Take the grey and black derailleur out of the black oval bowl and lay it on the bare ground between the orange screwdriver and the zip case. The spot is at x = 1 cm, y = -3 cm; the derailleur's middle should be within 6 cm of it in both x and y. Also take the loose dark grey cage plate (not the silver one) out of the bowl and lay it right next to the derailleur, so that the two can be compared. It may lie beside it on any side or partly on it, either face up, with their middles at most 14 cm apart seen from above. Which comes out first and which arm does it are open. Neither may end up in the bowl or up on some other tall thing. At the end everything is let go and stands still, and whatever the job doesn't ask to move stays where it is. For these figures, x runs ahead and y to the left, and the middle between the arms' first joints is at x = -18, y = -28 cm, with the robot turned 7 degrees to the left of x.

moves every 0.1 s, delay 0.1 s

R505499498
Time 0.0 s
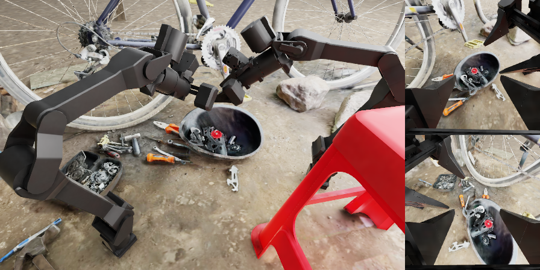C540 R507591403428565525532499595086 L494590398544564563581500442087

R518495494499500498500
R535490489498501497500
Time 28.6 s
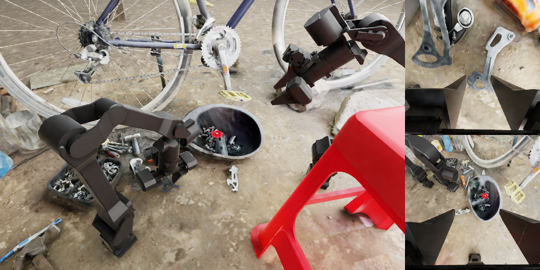C540 R546586390436574523534500594086 L468656367485599503581511558044

L500505500
L500505500
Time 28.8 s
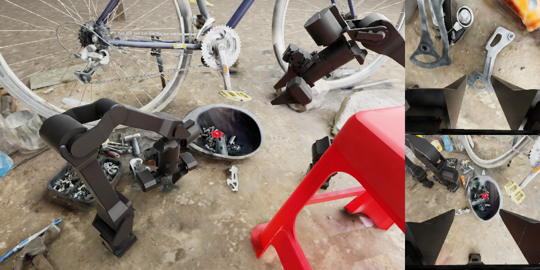C540 R546586390436574523534500594086 L468657367485599503581511558044

L500505500
L500505500
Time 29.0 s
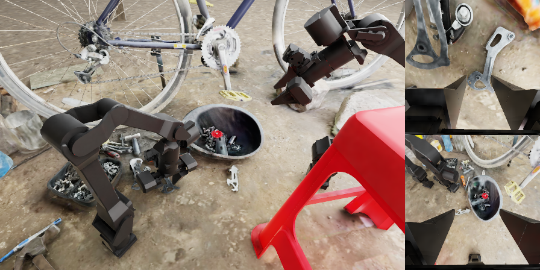C540 R546586390436574523534500594086 L468658367485599503581511558044

L500503500
hold
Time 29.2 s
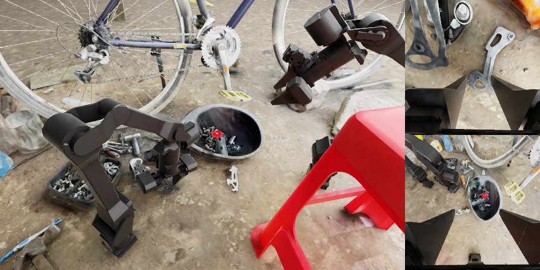C540 R546586390436574523534500594086 L468658367485599503581511558044

hold
hold
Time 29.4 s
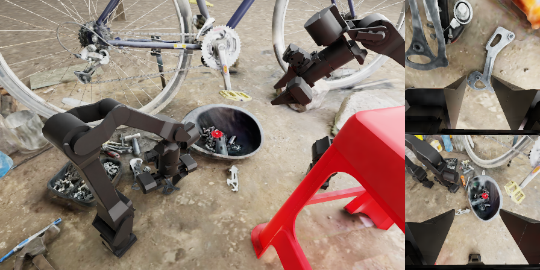C540 R546586390436574523534500594086 L468659367485599503581511558044

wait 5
L500500500500500500514
L500500500500500500511
L500500500500500500505
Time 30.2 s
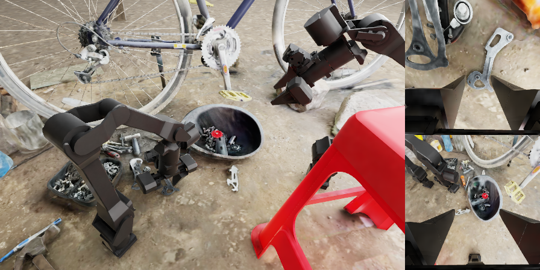C540 R546586390436574523534500594086 L468659367485599503581511558054

hold
hold
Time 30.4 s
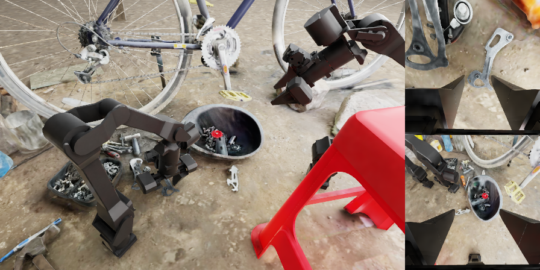C540 R546586390436574523534500594086 L468659367485599503581511558052

hold
hold
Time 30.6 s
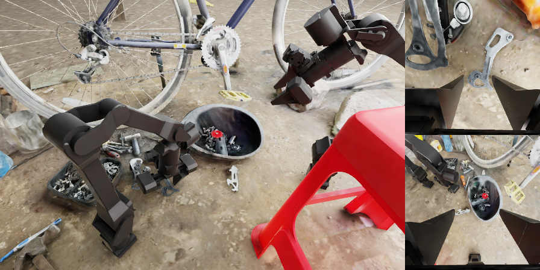C540 R546586390436574523534500594086 L468659367485599503581511558054

hold
L500494500
L501488500
L501485500
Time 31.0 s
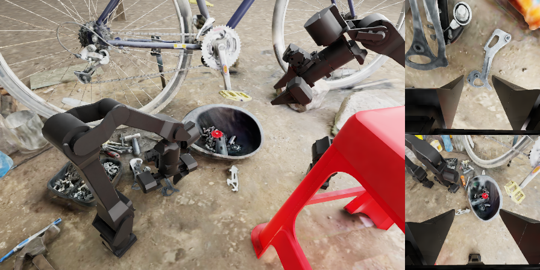C540 R546586390436574523534500594086 L468657367485599503581510558054

L501485500
L502485500
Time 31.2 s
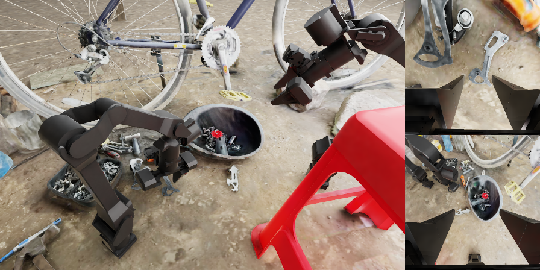C540 R546586390436574523534500594086 L468654367485599502581511557054

L501489499
L501489499
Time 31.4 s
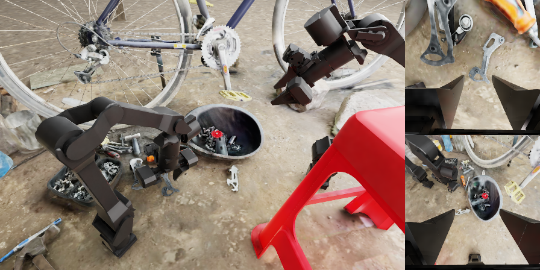C540 R546586390436574523534500594086 L469651367485599503581511557054

L501487500
L501485500
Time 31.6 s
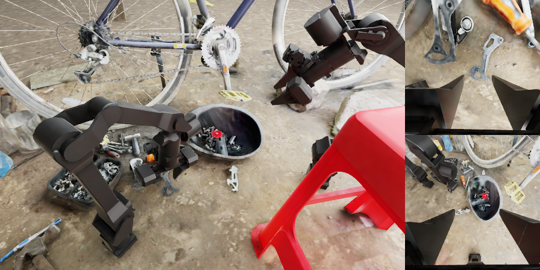C540 R546586390436574523534500594086 L469649367485599503581511557054

L501485500
L501485500
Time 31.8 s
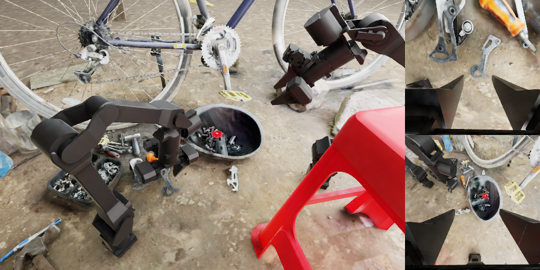C540 R546586390436574523534500594086 L469646367485599503581511557054

L501485500
L501485500
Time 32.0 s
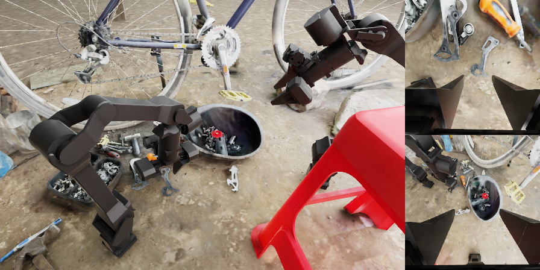C540 R546586390436574523534500594086 L469643367485599503581511557054

L501490500
L500496500
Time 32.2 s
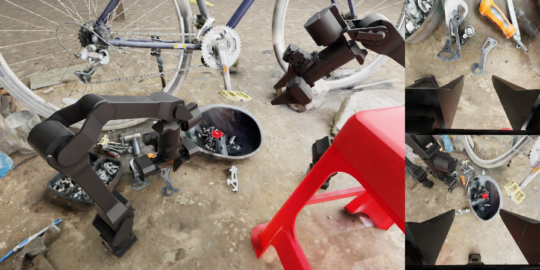C540 R546586390436574523534500594086 L469641367485599502581511557054

hold
hold
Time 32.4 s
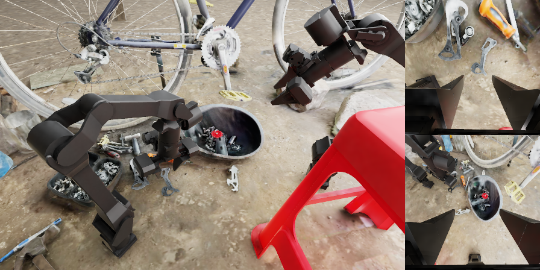C540 R546586390436574523534500594086 L469640367485599503581511557054

hold
hold
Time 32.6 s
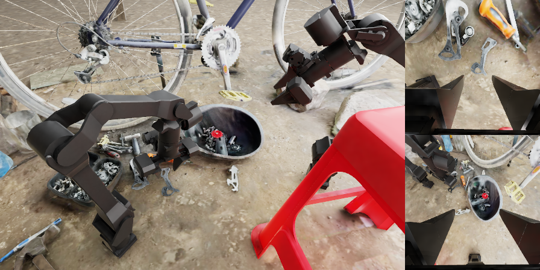C540 R546586390436574523534500594086 L469640367485599503581511557054

hold
hold
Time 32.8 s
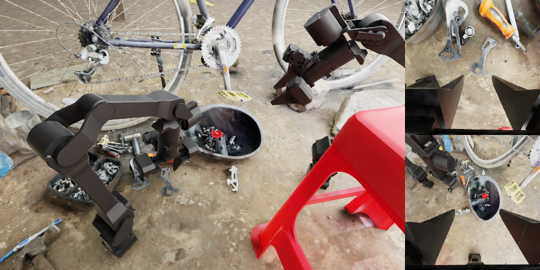C540 R546586390436574523534500594086 L469640367485599503581511557054

hold
hold
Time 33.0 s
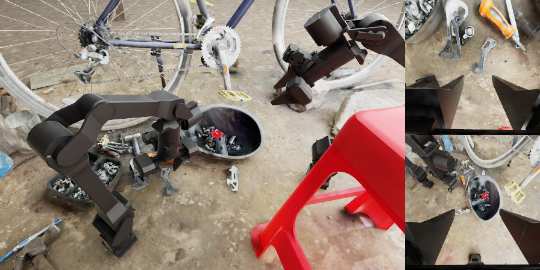C540 R546586390436574523534500594086 L469640367485599503581511557054

hold
hold
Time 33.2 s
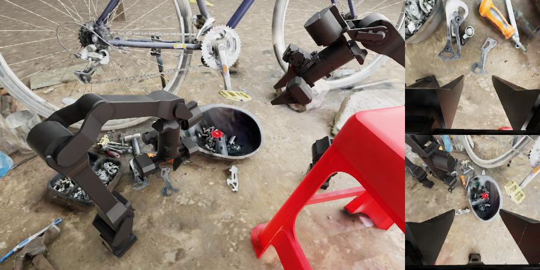C540 R546586390436574523534500594086 L469640367485599503581511557054

hold
hold
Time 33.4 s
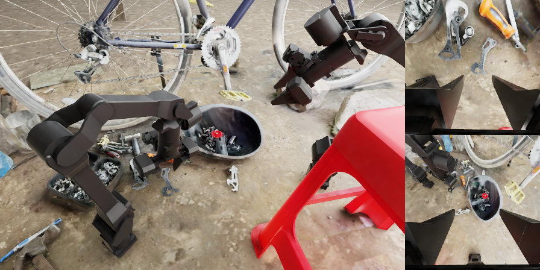C540 R546586390436574523534500594086 L469640367485599503581511557054

done
